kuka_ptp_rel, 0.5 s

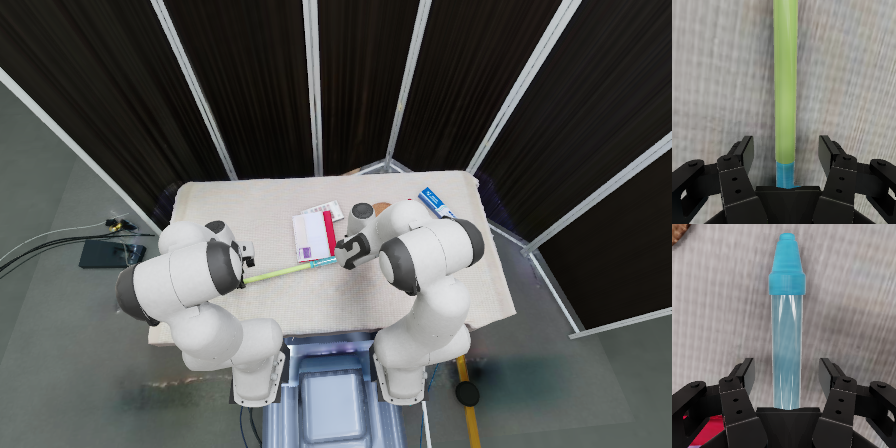R joints 9 11 10 -153 -6 163 54, 393 -108 40, 0 0 -100, -97 -25 0, 55. L joints 10 -1 7 -167 2 156 46, 283 338 42, -16 -4 -99, -95 -25 17, 55. Camera -134 -10 1260, 47 -1 -88, -1 -100 1

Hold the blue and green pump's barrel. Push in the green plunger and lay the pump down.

R: PTP_REL {A1 0.56, A2 1.61, A3 -0.74, A4 0.36, A5 -1.16, A6 1.14, A7 0.97}
R: GRIP(0.2)
L: PTP_REL {A1 -0.15, A2 2.14, A3 -0.03, A4 0.41, A5 -0.28, A6 1.35, A7 0.28}
L: GRIP(0.0)
